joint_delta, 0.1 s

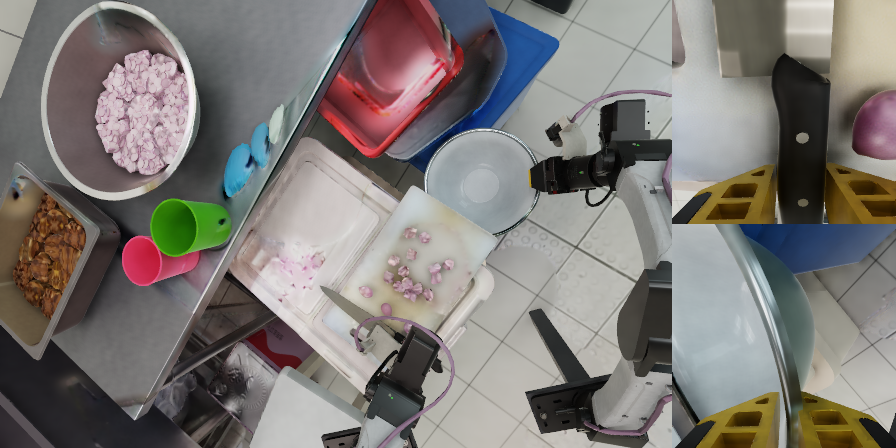R joints -22 138 94 -50 -39 -8, 431 -292 -19, 20 60 -78, -20 -75 -63, 7. L joints -45 94 50 -47 0 -85, 179 50 30, 0 0 -100, 64 -77 0, 23. Camera 422 -157 869, 7 31 -95, -34 -88 -32

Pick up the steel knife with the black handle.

R500503497504476499493 L500453551385505501477
